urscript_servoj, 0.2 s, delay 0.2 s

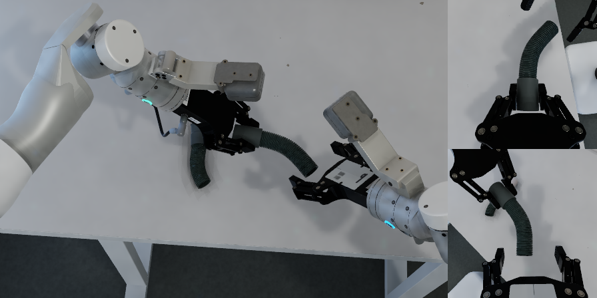R joints 40 38 -42 -118 80 66 -28, 439 -24 164, 50 50 -71, 70 -71 -1, 71. L joints -85 40 89 -72 -42 13 -69, 482 75 153, -7 -70 -71, -99 10 0, 28. Camera 86 77 1062, 38 3 -93, 8 -100 0
servoj([0.6958, 0.6593, -0.7297, -2.0629, 1.3938, 1.1501, -0.4870]) # right
rq_move(4) # right
servoj([-1.4908, 0.7006, 1.5487, -1.2595, -0.7305, 0.2344, -1.2067]) # left
rq_move(156) # left

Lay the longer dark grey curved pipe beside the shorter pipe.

servoj([0.7362, 0.7827, -0.7092, -2.1657, 1.5948, 1.1359, -0.5850]) # right
rq_move(0) # right
servoj([-1.5130, 0.8179, 1.6109, -1.2622, -0.7716, 0.1856, -1.1872]) # left
rq_move(226) # left
